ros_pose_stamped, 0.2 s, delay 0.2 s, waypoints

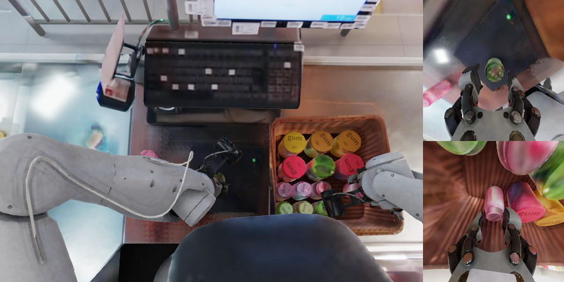R 276 -380 95, 4 -20 -98, 97 24 0, 41. L 321 14 88, 29 -28 -92, -69 -72 0, 55. Camera 184 34 964, 27 -1 -96, -4 -100 0
right_pose: {position: {x: 0.2763, y: -0.3800, z: 0.0948}, orientation: {x: 0.615, y: 0.782, z: -0.065, w: 0.079}}
right_gripper: {position: 0.0412}
left_pose: {position: {x: 0.3208, y: 0.0139, z: 0.0881}, orientation: {x: 0.908, y: -0.366, z: 0.189, w: 0.076}}
left_gripper: {position: 0.0550}

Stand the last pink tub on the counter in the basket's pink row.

right_pose: {position: {x: 0.2820, y: -0.3584, z: 0.1804}, orientation: {x: 0.615, y: 0.782, z: -0.060, w: 0.083}}
right_gripper: {position: 0.0407}
left_pose: {position: {x: 0.3394, y: 0.0738, z: 0.1474}, orientation: {x: 0.936, y: -0.285, z: 0.197, w: 0.067}}
left_gripper: {position: 0.0557}
